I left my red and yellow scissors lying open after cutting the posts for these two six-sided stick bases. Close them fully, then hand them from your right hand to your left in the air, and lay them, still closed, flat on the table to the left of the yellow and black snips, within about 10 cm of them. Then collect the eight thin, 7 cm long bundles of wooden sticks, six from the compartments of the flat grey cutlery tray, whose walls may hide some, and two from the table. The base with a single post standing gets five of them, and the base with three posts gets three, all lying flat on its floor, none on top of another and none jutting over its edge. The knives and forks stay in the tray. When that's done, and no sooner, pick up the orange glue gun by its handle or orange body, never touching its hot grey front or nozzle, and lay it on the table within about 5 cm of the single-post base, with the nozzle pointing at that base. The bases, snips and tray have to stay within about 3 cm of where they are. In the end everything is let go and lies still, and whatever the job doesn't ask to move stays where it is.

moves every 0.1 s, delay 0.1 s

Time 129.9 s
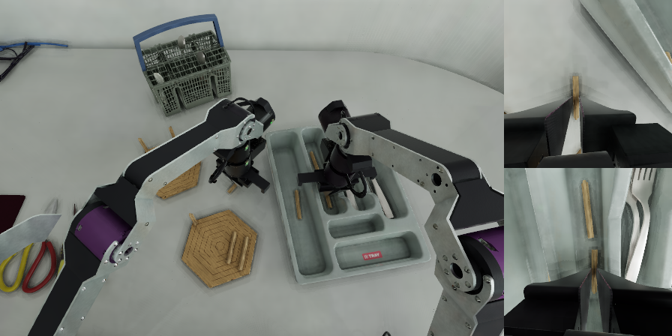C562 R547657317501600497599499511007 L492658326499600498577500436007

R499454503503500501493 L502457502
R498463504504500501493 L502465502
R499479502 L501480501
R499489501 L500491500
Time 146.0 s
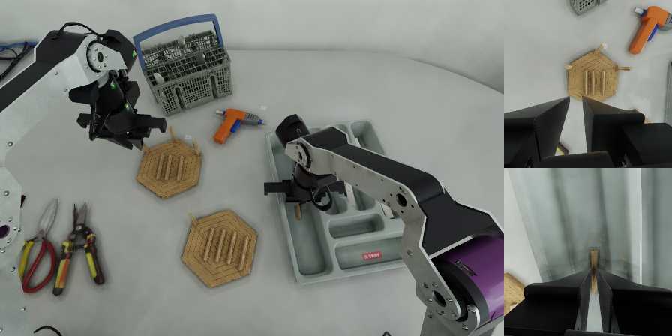C562 R529659311500600501600500503007 L438633335500600500600500493017

R500505498499500500494
R500497500499500500494
R499488501
R500470500
R500454501
R499455504
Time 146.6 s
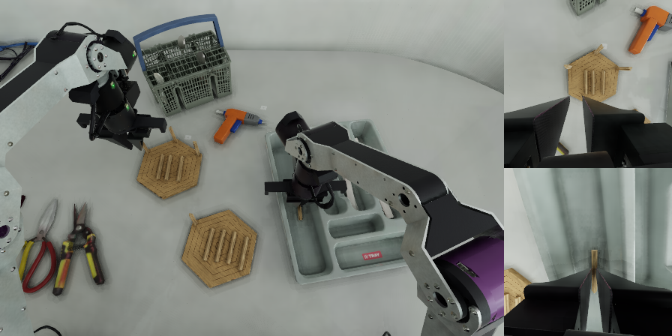C562 R529652310501600497600499503007 L438633335500600500600500493017

R499464504503500501494
R500480502
R500490501
R500495501
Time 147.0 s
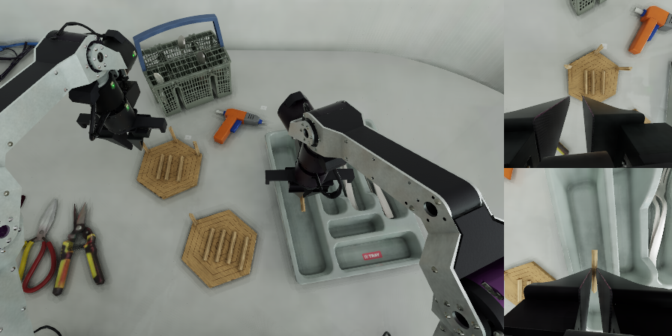C562 R529644311500600499600500503007 L438633335500600500600500493017

R500496500
R501496501
R501496501
R500496501
R501497501
hold
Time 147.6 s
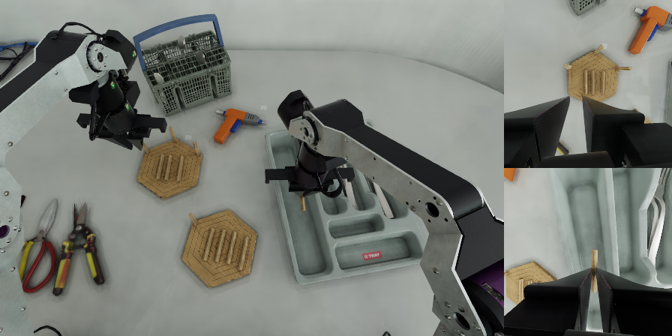C562 R529643311500600500600500503007 L438633335500600500600500493017

hold
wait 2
R492500496
R483499493500502500493
R464498485500504500494
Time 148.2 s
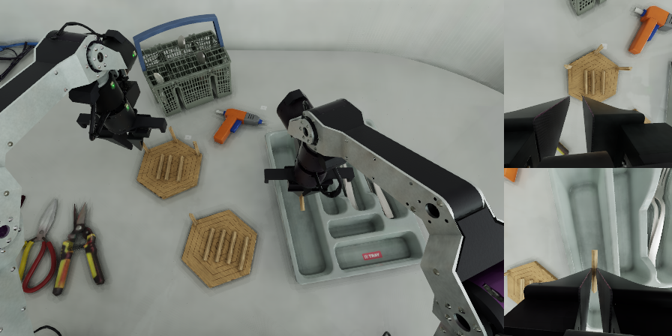C562 R526643310500600500600500501007 L438633335500600500600500493017

R450498480500504500493
R439501476500504500493
R436504474500505500493
R436508473499505500493
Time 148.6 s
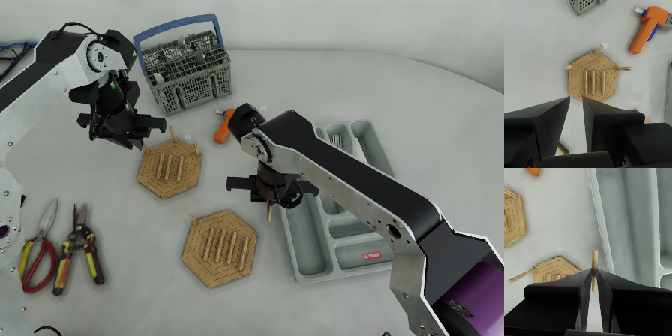C562 R505642302499600500600501492007 L438633335500600500600500493017

R436510474499504500493
R438512475500505499493
R438513475500505499493
R453519481500503500493
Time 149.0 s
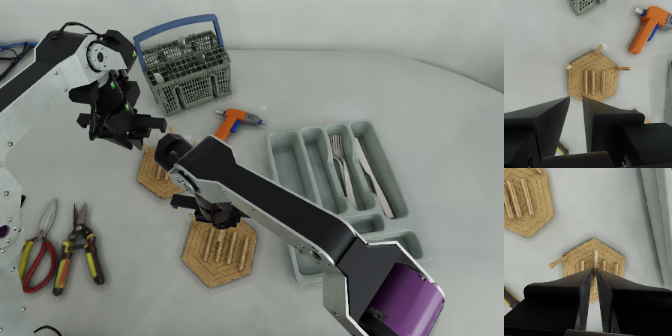C562 R481645292500600500598500483007 L438633335500600500600500493017

R467526488
R485530496
R494530499
R499522500
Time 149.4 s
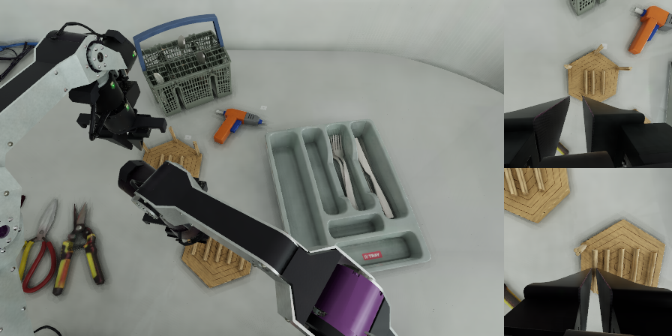C562 R472654290499600500598501483007 L438633335500600500600500493017

R501517499
R500510499500501499514
R500506499500501499510
R500504500500501500507
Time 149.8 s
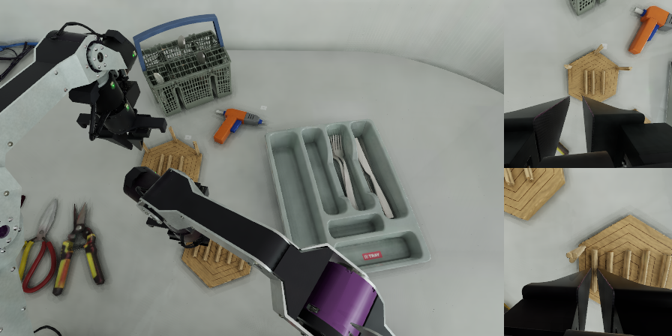C562 R472657289500600500598500482017 L438633335500600500600500493017

R500503500
R500502500
hold
hold
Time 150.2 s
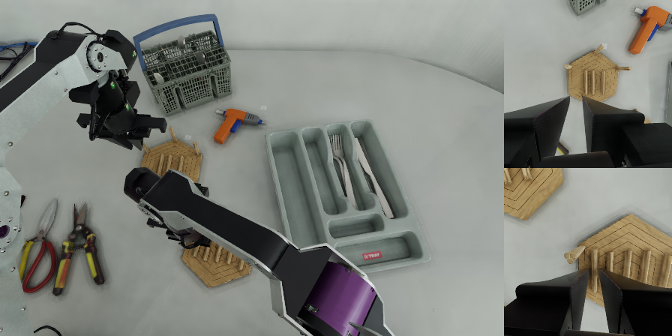C562 R472658289500600500598500482017 L438633335500600500600500493017

hold
hold
R499492500
R498483501
R500466500 L507501504503503499500
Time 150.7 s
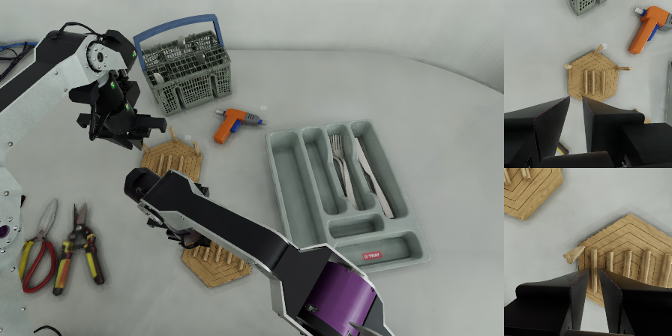C562 R473656289500600499598500481017 L438633335500600500600500493017

R502452500 L515502508505505499500
R516453501501500501508 L533505516511509497511
R530461502501500501508 L547508522515513496511
R552475501500500500518 L557510524517516496516
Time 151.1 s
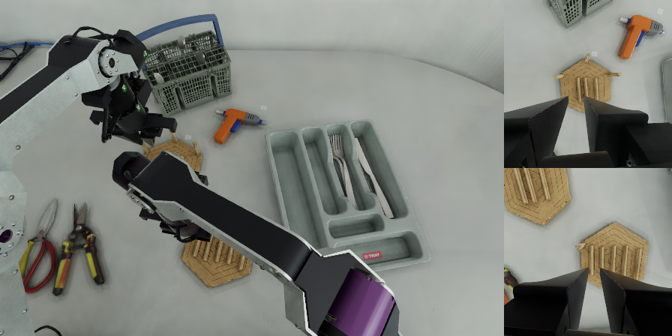C562 R477641289499600500598501482024 L448635341504599513598499482027

R566484501499501500514 L561510526518517495511
R568488499500501500519 L559510525517516495514
R564488498500501500512 L555512523515515496509
R547491498500501500511 L540511516511511497508
